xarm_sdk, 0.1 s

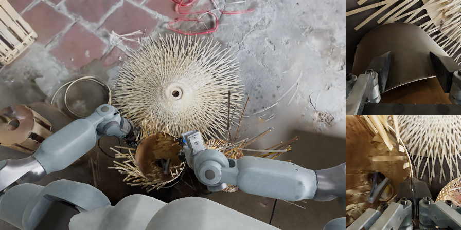R 294 97 254, 26 33 -91, 71 -70 -5, 3. L 284 261 119, 6 -39 -92, 84 -48 26, 49. Camera 96 63 1187, 31 13 -94, 37 -93 0
right.set_servo_cartesian([293.8, 97.3, 254.4, -176.7, -24.3, 43.8])
right.set_gripper_position(24)
left.set_servo_cartesian([283.9, 261.4, 119.4, 164.0, 17.3, 55.3])
left.set_gripper_position(413)

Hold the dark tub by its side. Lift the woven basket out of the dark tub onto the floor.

right.set_servo_cartesian([293.5, 99.9, 295.2, -176.4, -25.0, 43.9])
right.set_gripper_position(0)
left.set_servo_cartesian([282.2, 259.4, 119.6, 164.0, 17.5, 55.3])
left.set_gripper_position(420)
